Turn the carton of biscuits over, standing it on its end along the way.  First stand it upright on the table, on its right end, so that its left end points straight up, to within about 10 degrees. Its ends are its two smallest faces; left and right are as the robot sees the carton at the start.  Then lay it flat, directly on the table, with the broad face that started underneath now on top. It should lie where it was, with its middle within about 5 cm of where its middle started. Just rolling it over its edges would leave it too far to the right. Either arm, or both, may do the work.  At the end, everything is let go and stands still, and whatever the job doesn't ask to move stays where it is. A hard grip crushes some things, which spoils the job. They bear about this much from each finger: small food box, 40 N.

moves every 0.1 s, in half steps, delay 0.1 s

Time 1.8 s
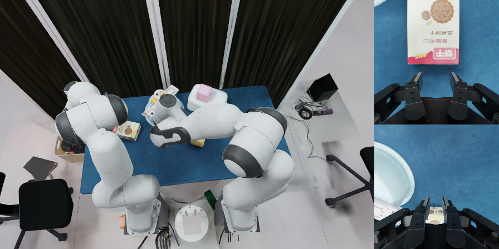C562 R450763384473596510479504402022e541641316 L375786407522597492475498403045e420651339

R339620521493512513500 L499510510
R378612521495510509500 L499510508
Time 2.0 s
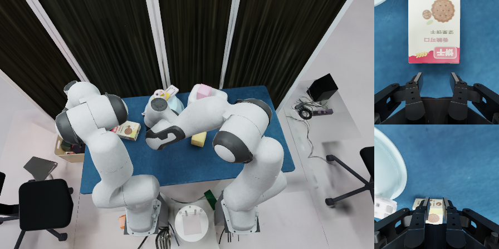C562 R438770384469595510476502403022e535646327 L375786408522597492475498403045e420651339

R406598521497508506500 L499512508
R436574520498504504500 L499512506
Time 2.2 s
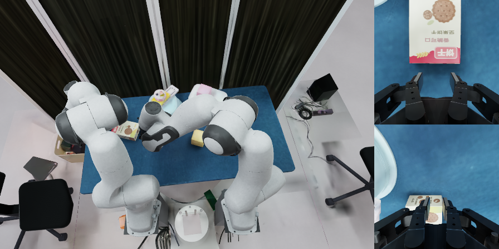C562 R429778385467594509474500403022e528652334 L375786408522597493476499403045e420651340

R458556517500504504500 L497510504
R473536513 L498508502
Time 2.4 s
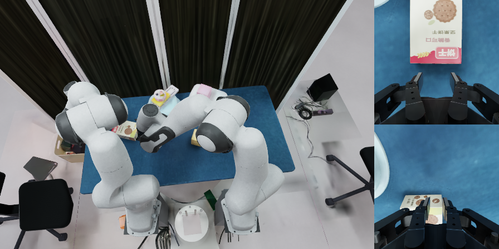C562 R425783386466594509473499404022e524656337 L375787408523597494476499403045e420652340

R483522508 L498504502
R486516504
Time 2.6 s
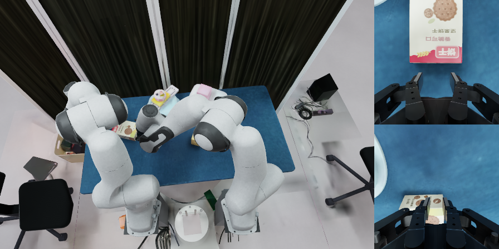C562 R424785387466593509472499404022e523658338 L375787408523597493476499403045e419652341

R488514501
R488514501
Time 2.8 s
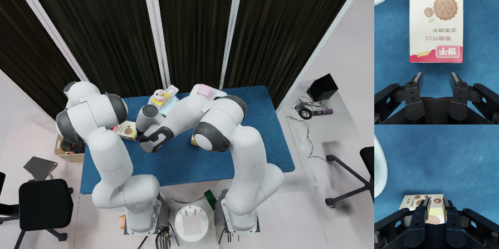C562 R424785387465593509472499404022e523658338 L375788409523597493475499403045e419652341

R490514501
R490514501
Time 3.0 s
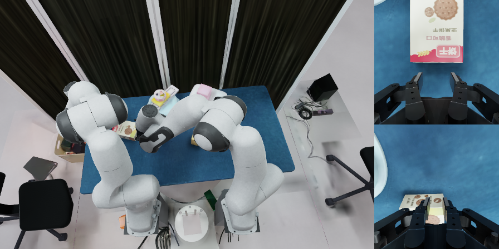C562 R424785387465593510472500404022e523658338 L375788409523597493475499403045e419652341

R492514501
R494510501
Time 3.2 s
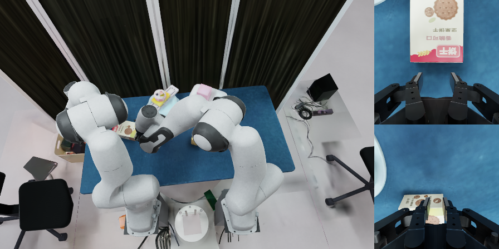C562 R423785387466593510472500404022e522659339 L375788409523597493475499403045e419652341

R498504502
hold
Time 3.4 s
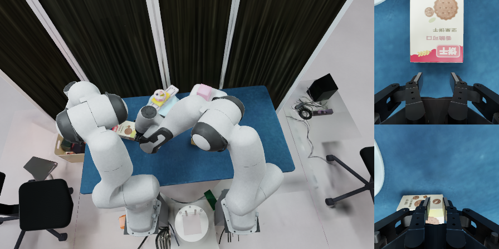C562 R422787387466593510472500404022e521660339 L375788409523597493475499403045e419652341

R502496502
R502494500
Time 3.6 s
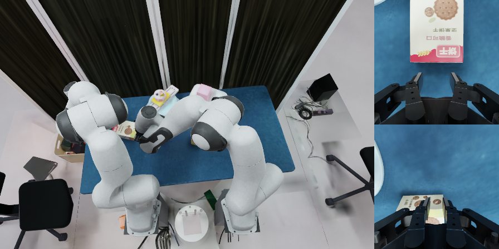C562 R422787388466593510472500404022e521660339 L375788409523597493475499403045e419652341

R502496500
R504496498
R504496498
R504496498
R504496498
R504496498
R504498498
R504498498
R504498498
R504498498
R504498498
R504498498
R504526498 L504530498
R502556498 L506562497
R496554502 L514570496
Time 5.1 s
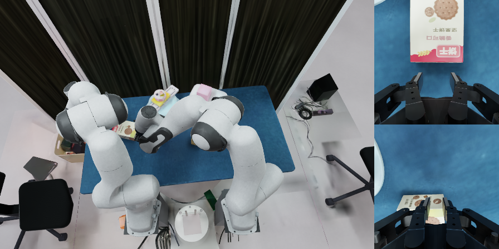C562 R422787388465593510472500404022e521660339 L375788409523597494476499403045e419652341

R487548510 L518574496
R470532522 L524558495
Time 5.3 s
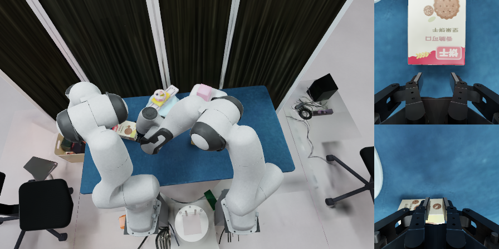C562 R423790387466594510472500404022e520661340 L376792408523597495476500403045e419653342

R456518534 L528538497
R444510535 L528522497
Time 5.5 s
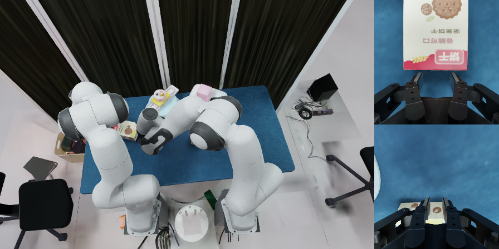C562 R423791388466594510472500404022e519662341 L378795407523597494476500403045e419654344

R439510531 L526512497
R452516522 L522508497
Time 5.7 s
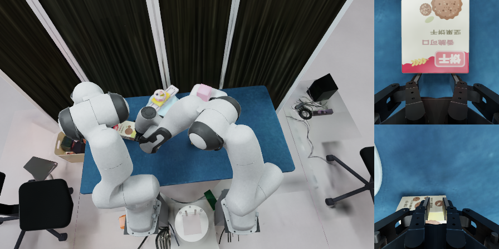C562 R420790390465593510472500404022e519663341 L379797407523597494475500403045e420655344

R465518514 L518504500
R473518513 L518492498
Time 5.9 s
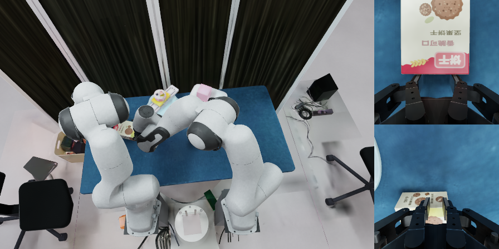C562 R418790390466593510472500404022e518664341 L379797407523597494475500403045e420655344

R477520511 L516480498
R479522511 L516458498
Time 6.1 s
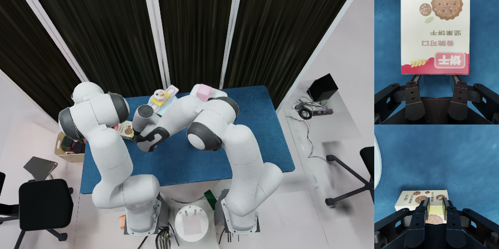C562 R418790391466593510472500404022e518664341 L379797407523597494475500403045e420654344

R479524511 L518438498
R479526509 L523418491495500495500
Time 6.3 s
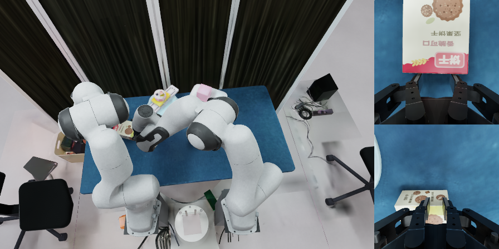C562 R417790391466593510472500404022e517664341 L379795408522597496475501403045e420654343

R483528506 L532406484493502493500
R484534504 L546406478488502481500
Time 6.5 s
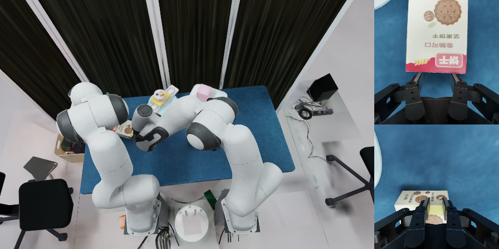C562 R417790392466593510472500404022e517665342 L379790409524597497475503403045e420651340

R484538502 L555410473485500474500
R482544502 L567424470480500464500
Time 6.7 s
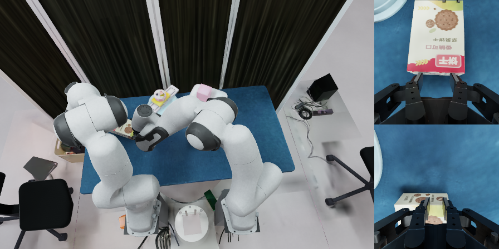C562 R417790392466594510472500404022e517665342 L381782409527596497475504403045e421649336

R480550502 L573438469477500456500
R480550500 L579454470476500453500
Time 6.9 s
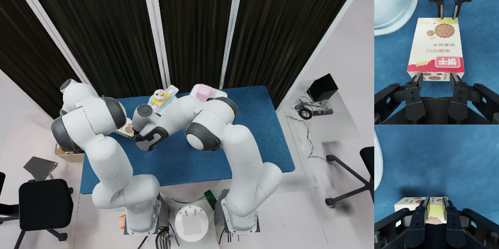C562 R418791392467594510472500404022e517665342 L383777408533594496475505403045e421647333

R480552498 L581466474478500450500
R476552499 L584474476480500454500
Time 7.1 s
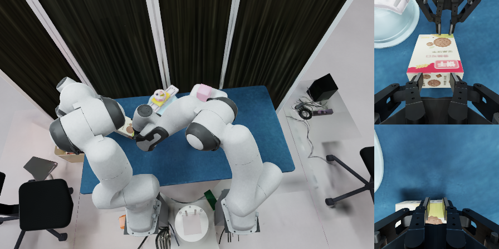C562 R418791392467594510472501404022e516665342 L388771405545589491476503403045e420647332

R474550499501500508500 L584482478483502456500
R470546500501500512500 L578492479484504464500
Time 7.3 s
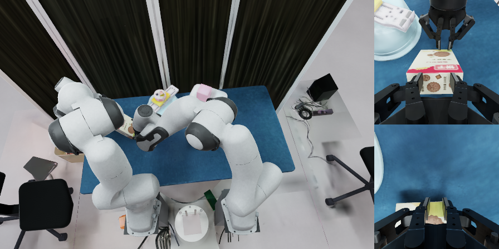C562 R419792392468594510471501404022e516665342 L394767404555583489477503403045e419647332

R468540500502498514500 L574500479486504469500
R468536498502498514500 L566508480487504477500
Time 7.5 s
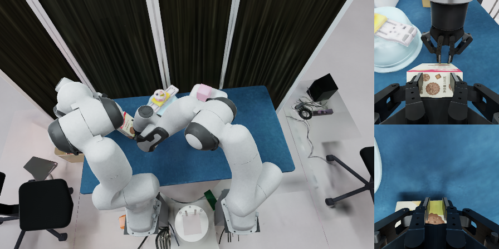C562 R418793392466594511471501404022e516666343 L400765403562577487477503403045e419647332

R469530498502498514500 L560516481490504485500
R473524497501498512500 L538520483491502491500
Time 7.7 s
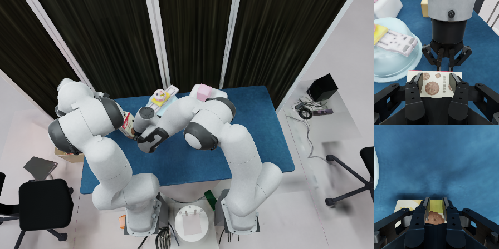C562 R417795392464593511471501404022e515668343 L405763402566573485476502403045e419647332

R476516499501498510500 L523522487493500495500
R478508499501498508500 L509524489
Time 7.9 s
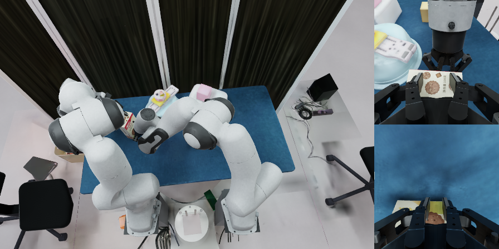C562 R417797392463592512471500404022e514669344 L408763401568572484475502403045e419647332

R478504499501496506500 L503524492
R480500500501496506500 L501522492
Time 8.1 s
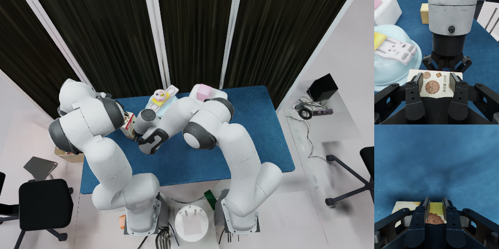C562 R417798392463592512470500404022e514669344 L408763401569571484475502403045e419647332

R482500500501496506500 L499522492
R486500500501498506500 L499522492
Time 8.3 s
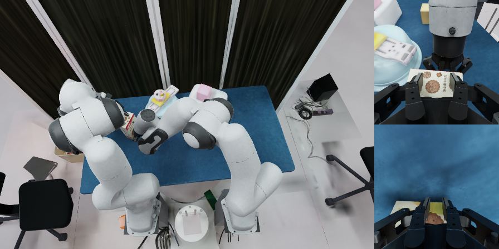C562 R415798392462592512471500404022e514670345 L408763401569571484475502403045e419647332

R492500501 L499522494
L497520494
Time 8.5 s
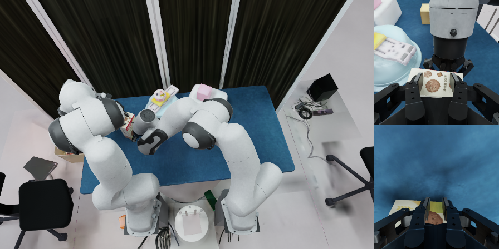C562 R414798392460591512471500404022e513671345 L409763401569571483475502403045e419647332

R504498503 L498520496
R504496503 L496520497
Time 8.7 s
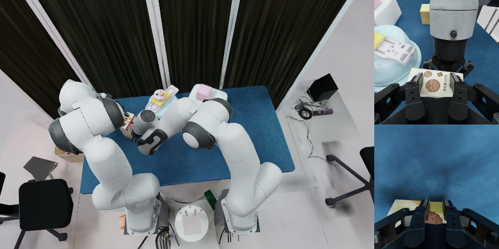C562 R414798392460591512471500404022e513671345 L409763401569570483475502403045e419647332

R504496503 L496520497
R504496503 L496520497
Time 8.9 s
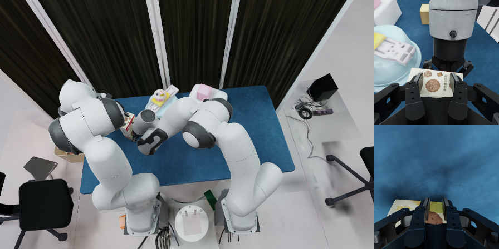C562 R414798392460591511472499404022e514671346 L409763401569570483475502403045e419647332

R504496503 L496520497
R504496502 L496520497
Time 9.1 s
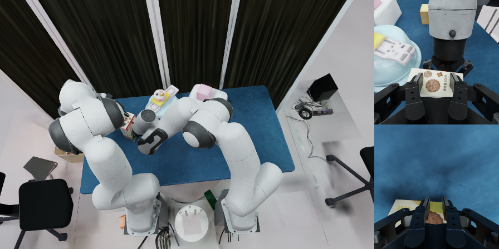C562 R414798392460591511472499404022e514671346 L409763401569570483475502403045e419647332

R502496500 L496520497
L496518497
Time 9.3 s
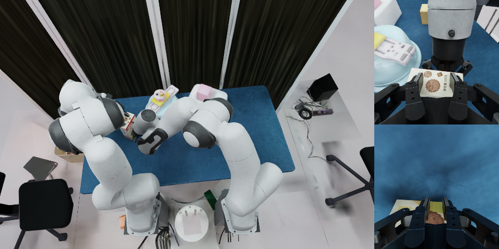C562 R414798392459591511472499404022e514671346 L409763401569570483475502403045e419647332

L496518497
L496518497
L496518497
L496518497
L496518497
L496518497
L496518497
L496518497
L490512497
R500498498500500498500 L484504500497500504500
R502498498 L480492500
R504498498 L478482501
R508500497 L480460500496500500500
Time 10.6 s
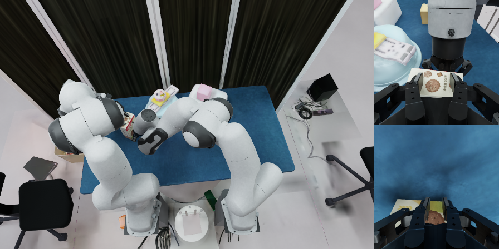C562 R414798393459591512472500404022e514671346 L408763401569571484475502403045e419647332

R511500495 L484440500494502497500
R529490474499498492500 L488440497500514498500
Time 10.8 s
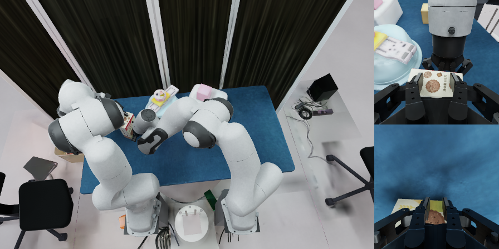C562 R413797393459590512472500404022e514671346 L408762401569570484476502403045e419647332

R545478456499496490500 L490448497504526503500
R579448436496492484500 L489460493514550512500
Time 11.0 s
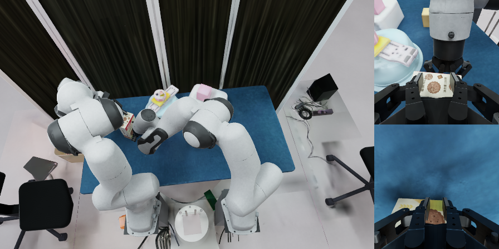C562 R414796392459591512472500404022e515670345 L407759402570570484474504403045e419647331

R610424422496488482500 L493466489520568518500
R642400425495486478500 L499472490527584523500
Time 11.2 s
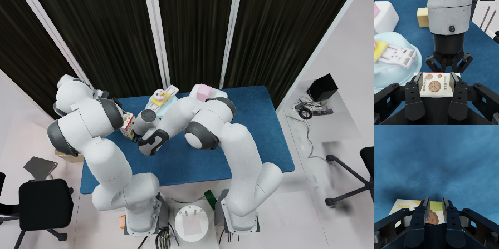C562 R417793388461592511474500403022e517665342 L406757401567572480464508407045e420646330

R667386432495486478500 L503474494531592524500
R685382450497486476500 L504484498536596528540
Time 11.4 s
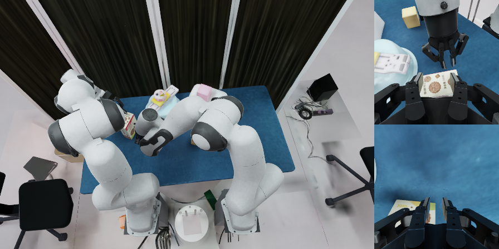C562 R424786383464593508478500403022e523658338 L407756401559576473446512417045e421645329

R693386461499486476500 L503492496536598528540
R696392470499484476500 L501500492538598528537
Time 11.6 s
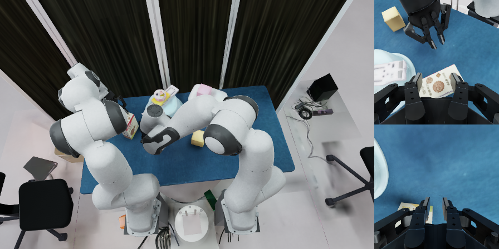C562 R435776380468595505481499402022e532649330 L407756402547583468427516434054e423644328

R695398477499484476500 L500504486538598528524
R693402483501486476500 L498506484540596527511
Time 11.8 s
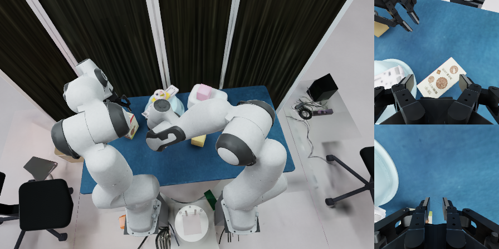C562 R448768378473596503486499401022e540642319 L408757402534588467412517455079e426643325

R692406489501486476500 L498504482540596527500
R692410491501488478500 L496500482535590526500
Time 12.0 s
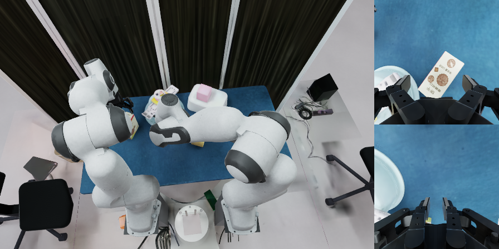C562 R461760377478598501490499400022e545639306 L408759403520593470403515480085e428641321

R693416495502488480500 L496498482533582524500
R695422499500488480500 L496494482526566519500
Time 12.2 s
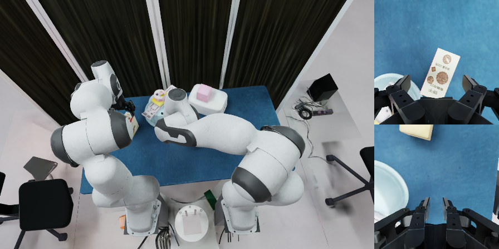C562 R474753377484599501494500400022e549638294 L408760402509597476401510503085e429640316

R695428501500488480500 L494492485522552515500
R688440502500488480500 L492490487514534512500
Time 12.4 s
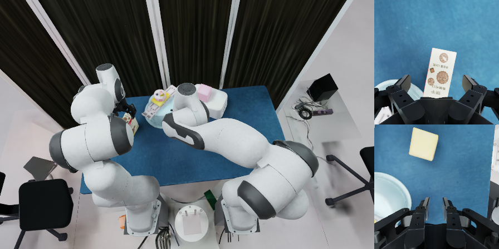C562 R487746377487599500498499400022e553638284 L409761402502598482402506520085e430639312

R680450505499488478500 L491488491507520509500
R652466504500492480500 L493486495503512508500
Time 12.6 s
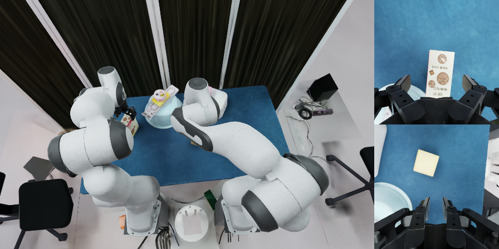C562 R499741378491600499501499400022e555639277 L409761401500599486404504527085e431638309

R625476503500494482500 L492486499501508508500
R585492502500496486500 L492486501501506508500
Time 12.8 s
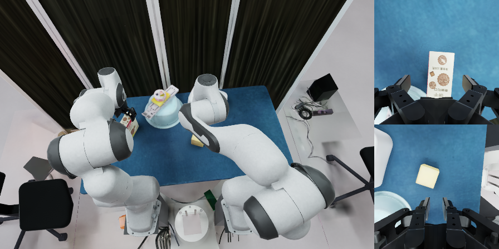C562 R509737378494600499504499400022e557641272 L409761400500599486404504529085e431638308

R554500500501498488500 L492486501501504508500
R536506498499498490500 L496488500501502506500
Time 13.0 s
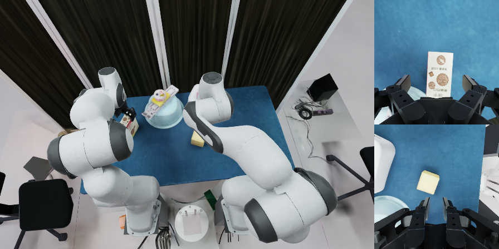C562 R514736378495600499505499400022e557641270 L408761401498599486405502531085e431638308

R530508498499500490500 L496490500
R528508499499500492500 L498494498
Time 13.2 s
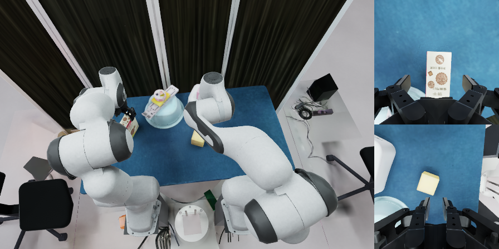C562 R514736378496600499505499400022e557641270 L408760401497599487405501532085e431638308

R528508499499500492500 L498498496
R524506499499502494500 L500500496
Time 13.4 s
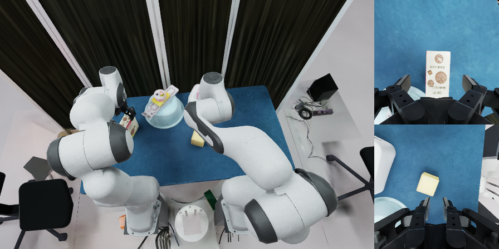C562 R515736378497600499506499400022e557641270 L408759401496599487405500532085e431638307

R518504500 L499502494
R510500501 L500502496
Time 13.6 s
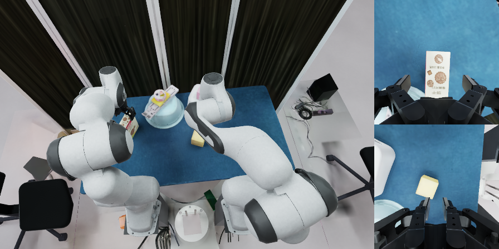C562 R517737378498600498506498400022e557641270 L408759401496599487405500532085e431638307

R504498502
hold
